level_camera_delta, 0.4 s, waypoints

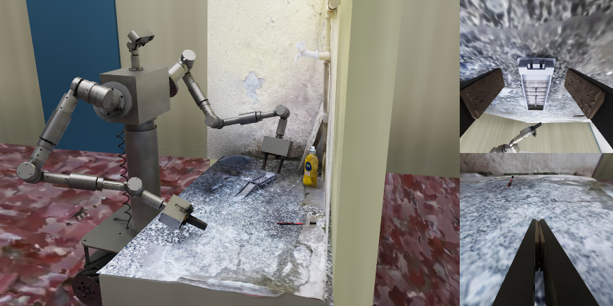R -103 820 1427, 89 43 -14, -16 1 -99, 0. L 212 818 2000, -25 90 -36, 85 1 -53, 78. Camera 859, 0 34 94, 100 0 0

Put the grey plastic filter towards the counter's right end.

R500500500500500500500 L498521491500500499501
